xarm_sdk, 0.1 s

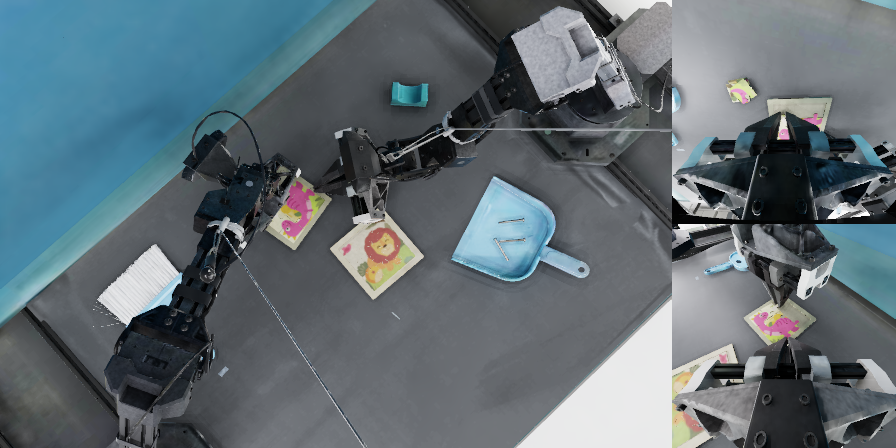R 189 -42 16, 43 74 -52, 86 -50 1, 0. L 222 48 16, 0 0 -100, 20 -98 0, 6. Camera -37 123 1396, 12 -10 -99, -67 -74 0
right.set_servo_cartesian([188.8, -42.2, 16.4, 179.4, -58.5, 60.2])
right.set_gripper_position(0)
left.set_servo_cartesian([222.3, 48.0, 16.3, -180.0, 0.0, 11.7])
left.set_gripper_position(76)

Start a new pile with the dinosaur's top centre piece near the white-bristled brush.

right.set_servo_cartesian([188.3, -44.0, 13.9, 179.5, -57.5, 60.1])
left.set_servo_cartesian([224.3, 46.4, 30.6, -181.3, -0.5, 12.2])
left.set_gripper_position(0)
